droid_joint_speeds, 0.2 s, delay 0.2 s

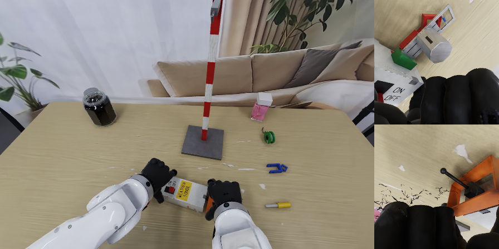R joints -103 -71 55 -113 -103 26 43, 349 -113 45, 9 25 -96, -95 31 -1, 77, tips -21 -91 213, -3 -195 208, -4 -128 129, 4 -129 100, 23 -132 101. L joints 80 -56 -43 -103 91 2 -29, 416 92 40, 0 1 -100, 95 -32 -1, 76, tips -48 108 200, -30 207 197, -21 139 96, -6 135 87, 10 128 81. Camera 161 -12 621, 68 1 -74, 0 -100 -1

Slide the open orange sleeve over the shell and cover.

[0.00, 0.00, 0.00, 0.00, 0.00, 0.00, 0.00, 0.65, 0.000, 0.000, 0.000, 0.000, 0.000, 0.000, 0.000, 0.000, 0.000, 0.000, 0.000, 0.000, 0.000, 0.000, 0.000, 0.00, 0.00, 0.00, -0.01, 0.01, 0.00, -0.01, 0.71, 0.000, 0.000, 0.000, 0.000, 0.000, 0.000, 0.000, 0.000, 0.000, 0.000, 0.000, 0.000, 0.000, 0.000, 0.000]
